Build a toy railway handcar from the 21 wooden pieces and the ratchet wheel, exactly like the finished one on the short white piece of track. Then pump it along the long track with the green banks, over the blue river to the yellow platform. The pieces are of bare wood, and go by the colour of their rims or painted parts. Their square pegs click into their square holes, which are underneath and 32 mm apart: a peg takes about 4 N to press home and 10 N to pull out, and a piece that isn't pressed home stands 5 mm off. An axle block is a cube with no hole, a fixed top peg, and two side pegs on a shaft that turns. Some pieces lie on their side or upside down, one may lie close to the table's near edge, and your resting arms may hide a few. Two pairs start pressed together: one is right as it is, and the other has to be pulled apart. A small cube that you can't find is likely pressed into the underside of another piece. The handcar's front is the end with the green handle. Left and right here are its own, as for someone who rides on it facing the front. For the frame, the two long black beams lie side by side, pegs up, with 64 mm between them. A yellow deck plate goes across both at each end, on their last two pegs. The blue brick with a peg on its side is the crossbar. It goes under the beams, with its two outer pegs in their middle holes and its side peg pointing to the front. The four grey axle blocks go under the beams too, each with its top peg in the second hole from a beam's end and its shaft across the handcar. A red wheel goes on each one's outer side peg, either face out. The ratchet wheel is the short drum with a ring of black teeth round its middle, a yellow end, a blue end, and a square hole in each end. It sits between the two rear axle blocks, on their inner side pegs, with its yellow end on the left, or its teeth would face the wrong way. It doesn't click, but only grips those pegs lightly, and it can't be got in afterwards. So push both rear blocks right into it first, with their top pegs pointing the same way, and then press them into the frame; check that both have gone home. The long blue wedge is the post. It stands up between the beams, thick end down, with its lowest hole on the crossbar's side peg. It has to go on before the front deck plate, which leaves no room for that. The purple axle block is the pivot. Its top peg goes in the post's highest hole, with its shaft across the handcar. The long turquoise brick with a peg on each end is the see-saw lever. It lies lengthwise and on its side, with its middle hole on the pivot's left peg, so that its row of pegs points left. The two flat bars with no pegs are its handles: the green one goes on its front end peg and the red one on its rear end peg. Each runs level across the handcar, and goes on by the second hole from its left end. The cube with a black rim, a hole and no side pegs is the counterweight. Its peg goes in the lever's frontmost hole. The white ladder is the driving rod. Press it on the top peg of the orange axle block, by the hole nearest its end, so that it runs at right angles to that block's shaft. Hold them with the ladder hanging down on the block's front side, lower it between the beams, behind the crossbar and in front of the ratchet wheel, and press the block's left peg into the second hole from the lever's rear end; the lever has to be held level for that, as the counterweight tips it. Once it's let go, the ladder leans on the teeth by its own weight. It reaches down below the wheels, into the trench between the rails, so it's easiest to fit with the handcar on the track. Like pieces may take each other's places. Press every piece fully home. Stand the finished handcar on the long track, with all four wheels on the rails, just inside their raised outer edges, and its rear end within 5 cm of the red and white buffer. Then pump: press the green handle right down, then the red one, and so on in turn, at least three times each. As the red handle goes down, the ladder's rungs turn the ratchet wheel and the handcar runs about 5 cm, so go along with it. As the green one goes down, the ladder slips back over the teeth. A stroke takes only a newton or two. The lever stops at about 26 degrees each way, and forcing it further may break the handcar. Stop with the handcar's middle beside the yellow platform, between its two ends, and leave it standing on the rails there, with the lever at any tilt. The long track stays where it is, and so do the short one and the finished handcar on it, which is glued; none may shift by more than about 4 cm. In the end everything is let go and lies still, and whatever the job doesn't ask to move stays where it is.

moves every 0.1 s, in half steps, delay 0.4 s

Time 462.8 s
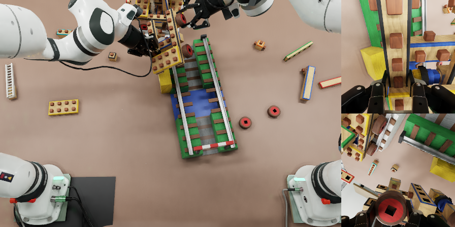C569 R509694422419559495535540415052e618613328 L488713396561579499579439500032e393600312

R484510482498498498490 L522482498
R488508486 L518486498
R492506492500500498490 L512494500
R492506490 L510494500
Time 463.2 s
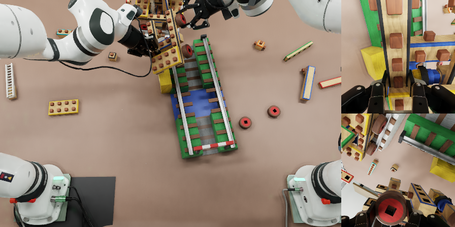C569 R509695422419559494535540416052e618613328 L488714396561579499579439500032e393600312

R496504494 L506498500
R500502498500502498490 L502500502500500498490
R504500500 L502502502
R508496500 L500504502
R508496500
R508496500
R508496500
R508496500
R508496500
R508496500
R508498500
R508498500
R506500500 L500504500
R506500498 L498504500
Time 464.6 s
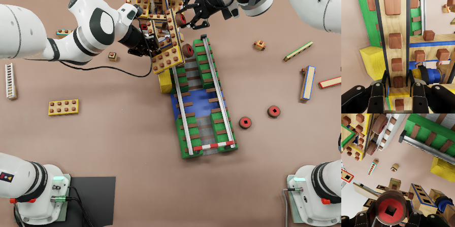C569 R509694422419559494535540416052e618613328 L488713395561579499579439500032e393600311

R506502498 L498506500
R506502498 L498506500
R506502498 L498506500
R506502500 L498506500
